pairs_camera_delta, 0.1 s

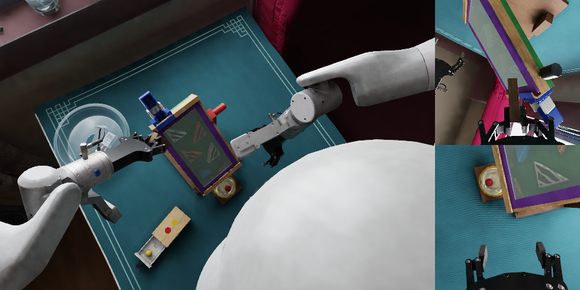R 114 12 797, -30 38 87, -50 -84 20, 70. L -146 -11 683, 54 -36 76, -83 -32 45, 14. Camera 916, 0 -26 -97

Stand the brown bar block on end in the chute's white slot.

R: rotation rx=+0.0 ry=+0.0 rz=+0.1 grip=+1 | L: position x=+6 y=-9 z=-7 rotation rx=+5.5 ry=-5.6 rz=+5.2 grip=-14
